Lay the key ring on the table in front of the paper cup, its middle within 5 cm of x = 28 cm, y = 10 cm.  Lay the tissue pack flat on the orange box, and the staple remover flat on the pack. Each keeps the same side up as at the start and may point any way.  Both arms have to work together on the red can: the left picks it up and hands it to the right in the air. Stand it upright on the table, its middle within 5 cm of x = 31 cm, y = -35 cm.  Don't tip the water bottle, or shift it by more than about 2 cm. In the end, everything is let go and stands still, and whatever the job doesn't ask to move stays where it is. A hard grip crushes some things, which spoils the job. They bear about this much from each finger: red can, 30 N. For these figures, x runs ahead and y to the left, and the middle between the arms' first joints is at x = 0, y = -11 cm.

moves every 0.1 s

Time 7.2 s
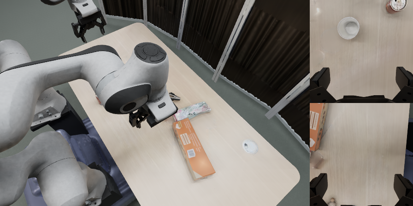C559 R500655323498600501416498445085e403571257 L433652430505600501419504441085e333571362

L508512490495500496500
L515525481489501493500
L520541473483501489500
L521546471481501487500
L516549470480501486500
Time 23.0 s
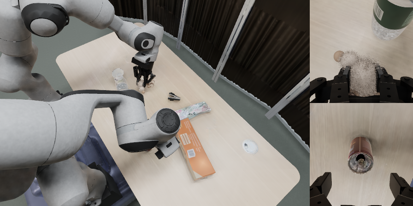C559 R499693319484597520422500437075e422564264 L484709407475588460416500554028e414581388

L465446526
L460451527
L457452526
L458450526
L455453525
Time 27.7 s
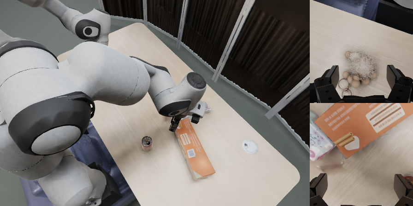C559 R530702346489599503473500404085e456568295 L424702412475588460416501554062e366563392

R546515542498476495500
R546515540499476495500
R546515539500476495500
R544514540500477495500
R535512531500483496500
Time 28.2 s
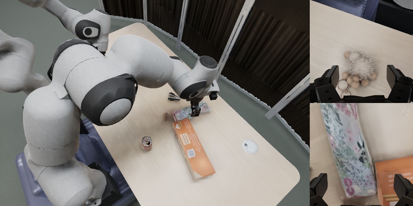C559 R552709367498600500516500401085e471580311 L424702412474588460416500554062e366563392

R525510523500487497500
R511504509501493499500
R504501503
hold
R499502500
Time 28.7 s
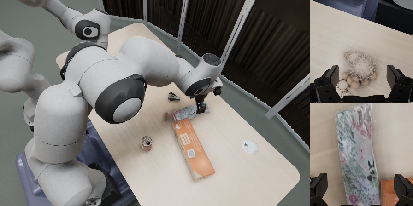C559 R557710371500600500524500403085e475584314 L424702412475588460416500554062e366563392

R499502501
hold
hold
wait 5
R500514501500494500500
R500529503500488500500
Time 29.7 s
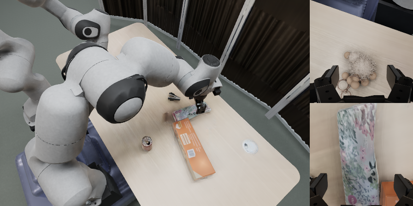C559 R556716371500600500533500406085e477586315 L424702412475588460416500554062e366563392

R500539503500492500500
R502536502
R502522501
R501514501
R500506501500499500460
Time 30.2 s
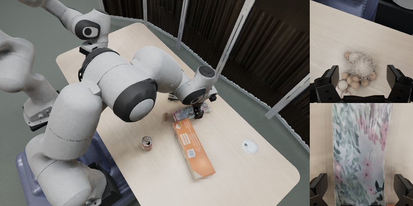C559 R557728371500600500535500406083e481593319 L424702412475588460416500554062e366563392

R500502501500499500460
R500499501500500500460
R501499500500500500460
R500500500500500500460
R499501500500500500460
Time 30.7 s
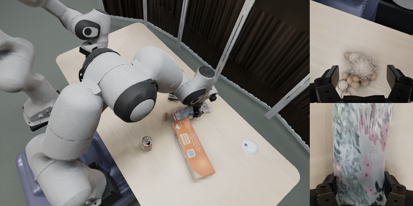C559 R557728372500600500535500406053e481592318 L424702412475588460416500554062e366563392

R499501500500500500460
R499501500500500500460
R500482500500500500460
R500464499
R497443492500509500490
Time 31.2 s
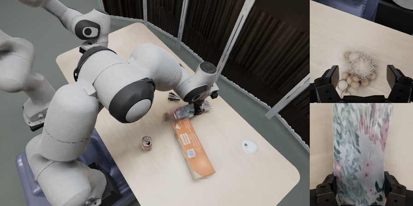C559 R557719372500600500533500405053e479589316 L424702412475588460416500554062e366563392

R494438485500518500490
R491457476499526500490
R489475474499533500490
R489491471500535500490
R490492471501534499490
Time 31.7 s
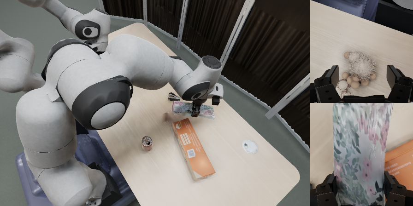C559 R553703359500600500477500403053e468576307 L424702412475588460416500554062e366563392

R491493466501534500490
R492495463500534500490
R494500458500534500490
R495501456500534499490
R497504452500533499490
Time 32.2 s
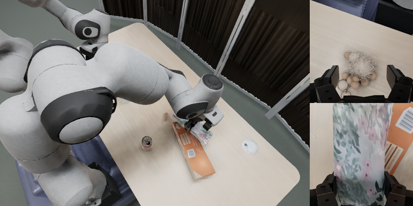C559 R550703336500600499422499437053e463571299 L424702412475588460416500554062e366563392

R498505450500533499490
R500505458500526500490
R500503469501518500490
R500500489501509499490
R499499498
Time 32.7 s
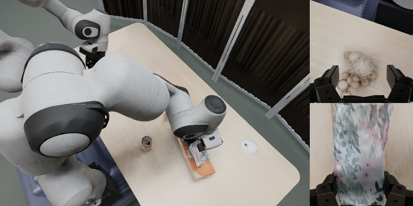C559 R549705320500600499405500468053e462569294 L424702412475588460416500554062e366563392

R499498503
R500497502
R501497500
hold
hold
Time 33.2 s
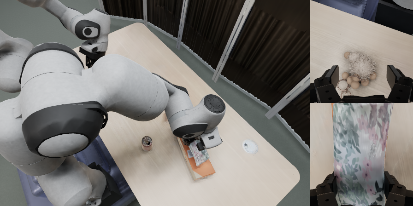C559 R549705320500600500405500468053e462569294 L424702412475588460416500554062e366563392

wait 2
R500510501
R500520500
R500525501
R501521501
R501511501
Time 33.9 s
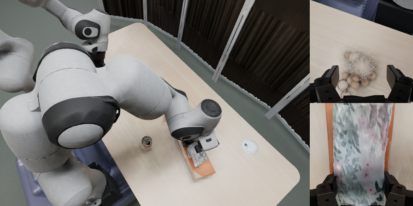C559 R549713320500600499405500468053e466572298 L424702412475588460416500554062e366563392

R501508500
R501505500500500500531
R501503501500500500531
R502501501501500500531
R501501500501500500524
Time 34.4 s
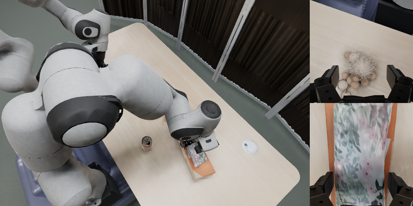C559 R549714321500600500405500468074e467573299 L424702412475588460416500554062e366563392

R500502500500500500515
R500501500500500500507
hold
hold
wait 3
R500480501
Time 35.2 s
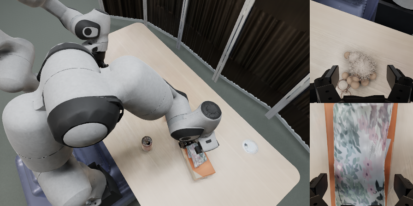C559 R550714321500600500405500467085e466573299 L424702412475588460416500554062e366563392

R500459501
R493457525500490501481
R486473548499481501481
R482499568499477500485
R484506566499476500494
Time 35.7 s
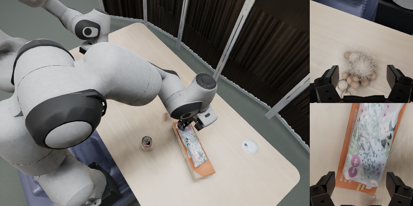C559 R544701342500600500419500442066e460570298 L424702412475588460416500554062e366563392

R488508561500477500500
R489509563500478500500
R487513566499479500500
R488514565499479500500
R491516562499480501500
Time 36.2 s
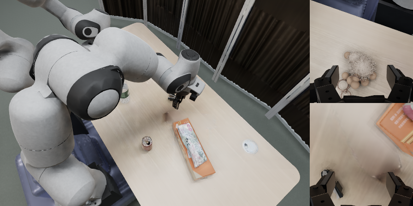C559 R537707376500600500450500414066e464577312 L424702412475588460416500554062e366563392

R492518561500480501500
R494516548500485500500
R495511536500490500500
R499503514499495500500
R501500503
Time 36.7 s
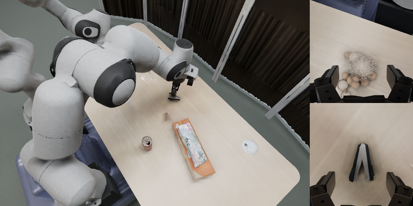C559 R534713396500600500468500405066e468585322 L424702412475588460416500554062e366563392

R501500497
hold
hold
hold
hold
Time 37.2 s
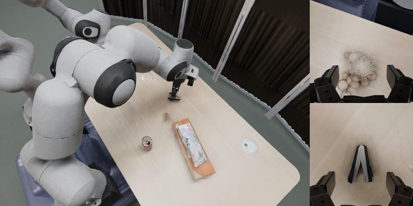C559 R534713395500600500468500405066e468586323 L424702412475588460416500554062e366563392

hold
R501512500
R503525500500501500500
R503534500
R503532501
R501519502
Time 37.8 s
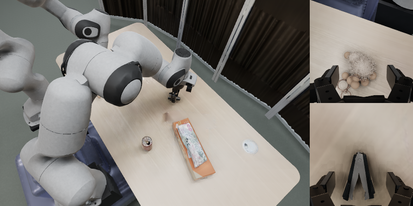C559 R534726394500600499467499405066e472591326 L424702412475588460416500554062e366563392

R501512502
R501506502501500500460
R501503502501500500460
R500501502500500500460
R500501501500500501460
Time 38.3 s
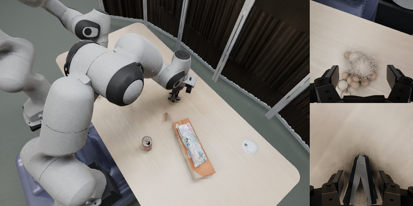C559 R535728395501600500467500405040e472592327 L424702412475588460416500554062e366563392

R500501500500500501460
R501501500500500500464
R500501500500500500465
R500501500500500500465
hold
R500480500
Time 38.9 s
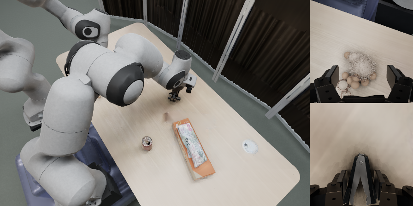C559 R535727395500600500467500405035e472591326 L424702412475588460416500554062e366563392

R500459499
R504446476500508500490
R507450453499516500490
R510468435500520500490
R510475436500521500490
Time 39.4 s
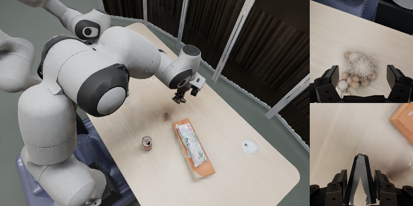C559 R540705373500600500442500418035e464577311 L424702412475588460416500554062e366563392

R509479436500521500490
R510481434500522500490
R511484433500522500490
R511487433500522500490
R511491433500522500490
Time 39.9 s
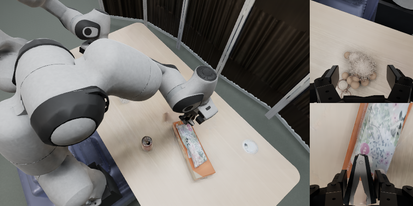C559 R546698341500600500416499446035e460569297 L424702412475588460416500554062e366563392

R511493434500522500490
R509495448500517499490
R506496462500512499490
R501498486500506500490
R499499496
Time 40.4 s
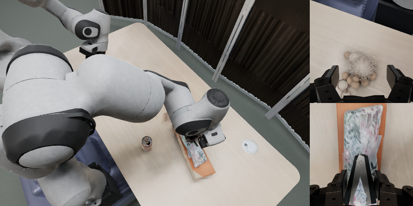C559 R550697320500600500406500467035e458567290 L424702412475588460416500554062e366563392

R498499502
hold
hold
hold
R500509500
R501519500
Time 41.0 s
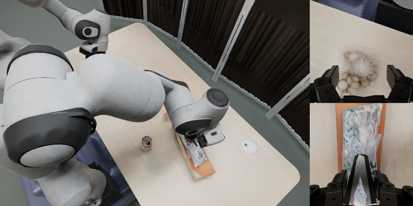C559 R549699321500600499406499467035e458567290 L424702412475588460416500554062e366563392

R502523500500501500490
R502520501
R501510501
R501507500
R501504500501501499525
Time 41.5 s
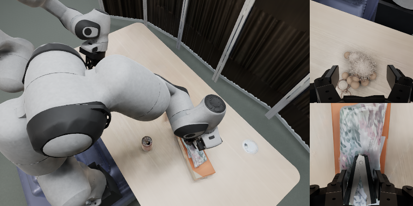C559 R550706321500600499405499468035e463570294 L424702412475588460416500554062e366563392

R501502501501500499525
R500501501500500500525
R499500501500500500517
R500500500500500500509
hold
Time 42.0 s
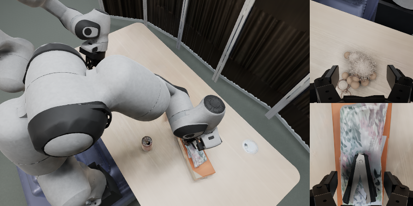C559 R550706321500600500405500468060e462569294 L424702412475588460416500554062e366563392

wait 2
R500482500
R500464500
R499444499
R498440499
R498455500
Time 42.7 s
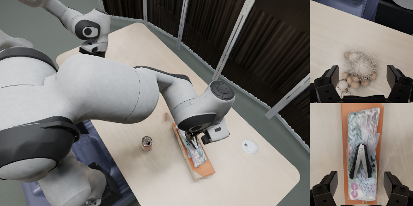C559 R550684321501600500405501468060e453565285 L424702412475588460416500554062e366563392

R499468501
R499489500
R499497500
hold
hold
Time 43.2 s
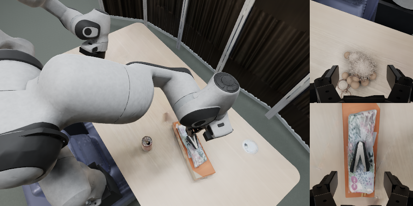C559 R550679321500600500405500468060e449564283 L424702412475588460416500554062e366563392

hold
hold
hold
hold
hold
hold
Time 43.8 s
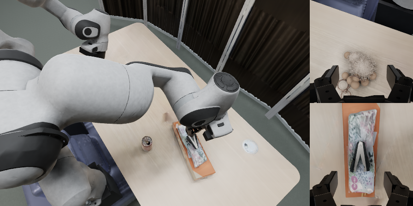C559 R550679321500600500405500468060e449564283 L424702412475588460416500554062e366563392

hold
hold
hold
hold
hold
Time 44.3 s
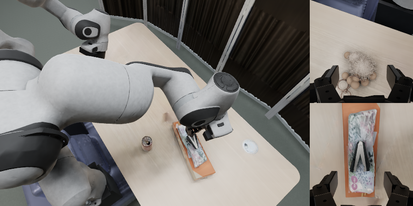C559 R550679321500600500405500468060e449564283 L424702412475588460416500554062e366563392

hold
hold
hold
hold
hold
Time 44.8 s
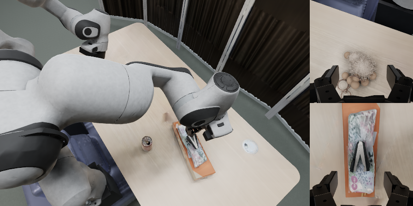C559 R550679321500600500405500468060e449564283 L424702412475588460416500554062e366563392

done
